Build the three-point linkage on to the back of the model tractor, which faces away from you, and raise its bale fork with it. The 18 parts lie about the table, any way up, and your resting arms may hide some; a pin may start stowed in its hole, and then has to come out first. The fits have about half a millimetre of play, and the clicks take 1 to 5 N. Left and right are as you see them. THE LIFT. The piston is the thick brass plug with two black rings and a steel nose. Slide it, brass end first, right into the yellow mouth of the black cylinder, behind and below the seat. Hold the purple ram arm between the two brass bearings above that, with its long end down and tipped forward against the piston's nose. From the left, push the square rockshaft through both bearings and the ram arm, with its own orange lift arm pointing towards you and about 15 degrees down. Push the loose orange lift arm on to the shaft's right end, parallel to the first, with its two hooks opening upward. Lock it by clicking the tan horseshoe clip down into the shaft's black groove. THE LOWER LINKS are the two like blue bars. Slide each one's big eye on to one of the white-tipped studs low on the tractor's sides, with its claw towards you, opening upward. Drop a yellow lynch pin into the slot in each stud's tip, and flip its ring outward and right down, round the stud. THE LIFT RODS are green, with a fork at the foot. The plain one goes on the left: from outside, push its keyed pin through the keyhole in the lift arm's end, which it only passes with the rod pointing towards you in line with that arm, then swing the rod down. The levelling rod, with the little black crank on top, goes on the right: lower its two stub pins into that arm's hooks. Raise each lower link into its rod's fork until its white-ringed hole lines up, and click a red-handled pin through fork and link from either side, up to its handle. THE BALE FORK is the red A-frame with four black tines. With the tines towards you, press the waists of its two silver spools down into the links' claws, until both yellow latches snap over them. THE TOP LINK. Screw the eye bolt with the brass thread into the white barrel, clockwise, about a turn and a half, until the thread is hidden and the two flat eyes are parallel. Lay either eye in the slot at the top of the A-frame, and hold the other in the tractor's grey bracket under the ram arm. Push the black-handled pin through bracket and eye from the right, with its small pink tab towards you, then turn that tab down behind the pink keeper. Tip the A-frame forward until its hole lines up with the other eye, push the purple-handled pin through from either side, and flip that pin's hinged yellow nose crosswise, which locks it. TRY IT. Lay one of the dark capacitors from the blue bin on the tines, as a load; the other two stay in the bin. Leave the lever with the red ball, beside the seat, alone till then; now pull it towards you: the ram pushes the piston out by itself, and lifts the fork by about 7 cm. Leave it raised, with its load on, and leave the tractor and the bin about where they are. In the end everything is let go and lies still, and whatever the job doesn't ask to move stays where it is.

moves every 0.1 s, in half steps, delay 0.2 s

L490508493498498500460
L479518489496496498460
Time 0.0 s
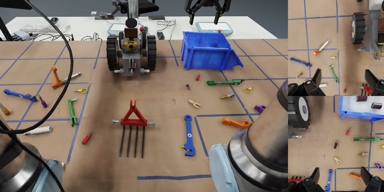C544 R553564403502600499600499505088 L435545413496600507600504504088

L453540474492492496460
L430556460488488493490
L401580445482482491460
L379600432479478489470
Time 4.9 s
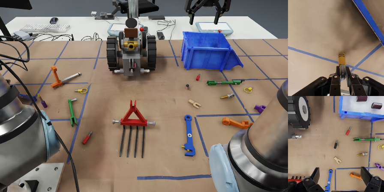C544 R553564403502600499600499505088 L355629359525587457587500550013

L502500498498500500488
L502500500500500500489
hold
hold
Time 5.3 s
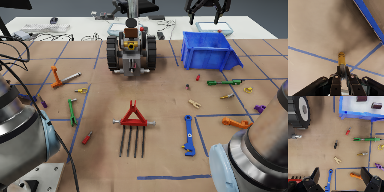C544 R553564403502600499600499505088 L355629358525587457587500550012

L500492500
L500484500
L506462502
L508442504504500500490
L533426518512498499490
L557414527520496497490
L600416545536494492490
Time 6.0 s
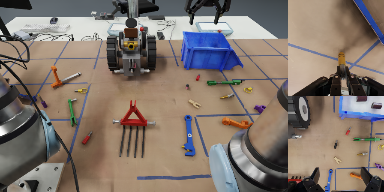C544 R553564403502600499600499505088 L356625358526587457587499550012

L635418559547492490490
L665424571557490487490
L684428580565490487490
L696432582569490486490
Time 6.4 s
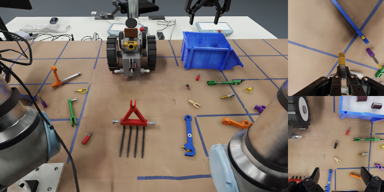C544 R553564403502600499600499505088 L366616363529590469585490551012

L702432585571488486490
L704432585573488488490
L706432585573488488490
L708434583573488490490
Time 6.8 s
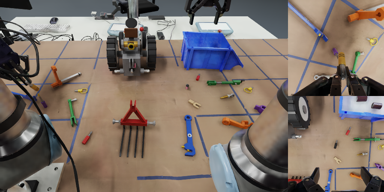C544 R553564403502600499600499505088 L392607374536593500581469549012

L710436579573490490490
L713444567573488490490
L715452557575488492490
L720464545575488492490
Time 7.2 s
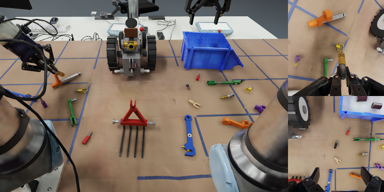C544 R553564403502600499600499505088 L414601383538589526578454543012

L724472536575488492490
L729478526572488494490
L733480522574486494490
L741482518576484494490
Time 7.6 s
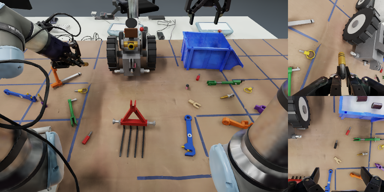C544 R553564403502600499600499505088 L438597390538576552575441531012

L749482519578482494490
L737484526577482492490
L725486532575484492490
L680490547563486491490
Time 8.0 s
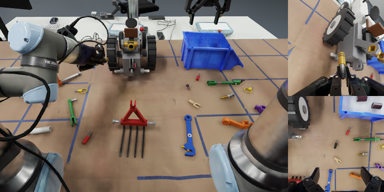C544 R553564403502600499600499505088 L460596394535561571574436520012

L631496559549490490490
L573504566530492494490
L530508574516496495490
L507508566508498496490
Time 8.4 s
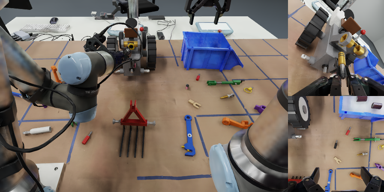C544 R553564403502600499600499505088 L483595400532540586572431506012

L495506556
L492502540
L495500524
L497498514
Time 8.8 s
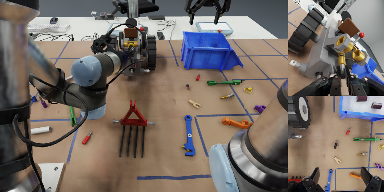C544 R553564403502600499600499505088 L485597408531536588570429504012

L500498508
L500496504
L500496502
hold
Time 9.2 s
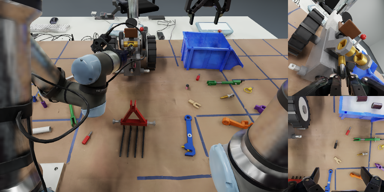C544 R553564403502600499600499505088 L484597410531535588570429503012

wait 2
L500498504
L500496506
L497496510
L497496512
L497498514
L499498512
L499500512
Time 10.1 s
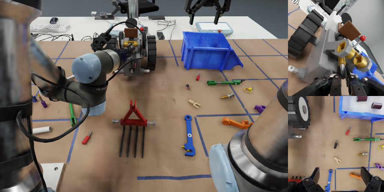C544 R553564403502600499600499505088 L484596411531535588570429503012

L499500510
L499502510
L499504510
L499504512
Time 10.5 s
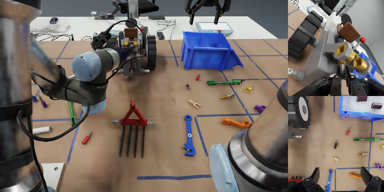C544 R553564403502600499600499505088 L484596413531535588570429503012

L497504516
L500500500
L500500500
hold
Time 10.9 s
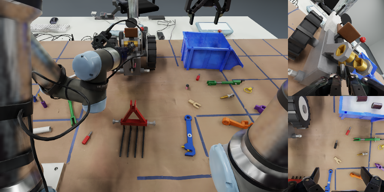C544 R553564403502600499600499505088 L484596414532535588570429503012

hold
hold
hold
hold
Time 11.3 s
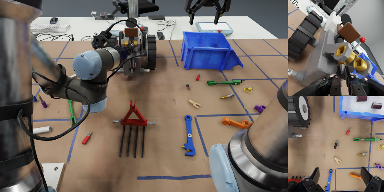C544 R553564403502600499600499505088 L484596414531535588570429503012

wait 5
L500500502
L500500508
L499500512
L499500518
L499500520
L497500522
L497500520
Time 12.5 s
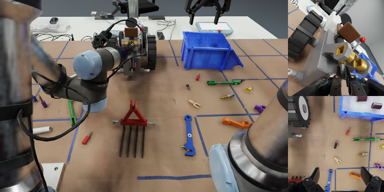C544 R553564403502600499600499505088 L485596414532535588570429503012

L495500514
L497502510
L496502508
L498502506
